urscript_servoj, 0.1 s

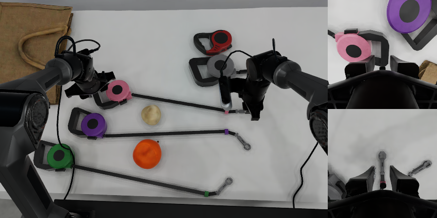R joints 17 127 -79 1 50 -70, 363 -154 48, -3 -2 -100, -100 -3 3, 29. L joints -4 120 -69 14 37 -40, 394 308 65, 17 11 -98, -45 89 3, 32. Camera 10 15 864, 38 9 -92, 5 -100 -7
servoj([0.2902, 2.2156, -1.3863, 0.0130, 0.8759, -1.2236]) # right
rq_move(180) # right
servoj([-0.0733, 2.0863, -1.2076, 0.2409, 0.6381, -0.6985]) # left
rq_move(174) # left

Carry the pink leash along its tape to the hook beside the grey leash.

servoj([0.3007, 2.2214, -1.3672, 0.0216, 0.8403, -1.2068]) # right
rq_move(178) # right
servoj([-0.0545, 2.0746, -1.1816, 0.2421, 0.6012, -0.6820]) # left
rq_move(177) # left
